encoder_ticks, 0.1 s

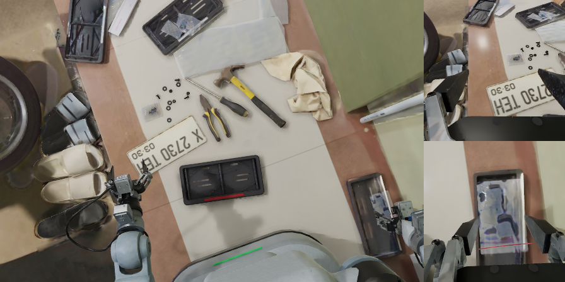R joints -139 67 64 103 31 -20 -21, -6 -506 125, 33 -4 -94, -12 -99 0, 66. L joints 92 -71 -27 -115 -17 29 -5, 425 217 223, 81 -11 -58, -13 -99 0, 94. Camera 279 -23 1435, 10 -2 -99, -35 -94 -1
461,2807,2780,3224,2400,1816,1804,66,3093,1241,1746,734,1852,2377,1994,94

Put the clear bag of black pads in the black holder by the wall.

519,2792,2737,3152,2384,1840,1808,59,3093,1241,1746,734,1852,2377,1994,51
